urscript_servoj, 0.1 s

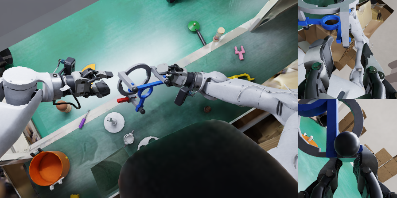R joints -45 -38 8 -80 -75 23 -52, 432 -110 201, 49 83 26, 46 -50 74, 17. L joints -20 -42 27 -89 -93 21 -50, 426 65 328, -9 -85 -51, 46 -49 74, 41. Camera 192 19 1037, 18 -7 -98, -37 -93 0
servoj([-0.7909, -0.6665, 0.1456, -1.4033, -1.3025, 0.4090, -0.9146]) # right
rq_move(218) # right
servoj([-0.3569, -0.7397, 0.4740, -1.5523, -1.6176, 0.3698, -0.8744]) # left
rq_move(169) # left

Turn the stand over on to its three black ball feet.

servoj([-0.7882, -0.6650, 0.1508, -1.4064, -1.3018, 0.4098, -0.9192]) # right
rq_move(247) # right
servoj([-0.3559, -0.7424, 0.4723, -1.5530, -1.6189, 0.3678, -0.8744]) # left
rq_move(165) # left
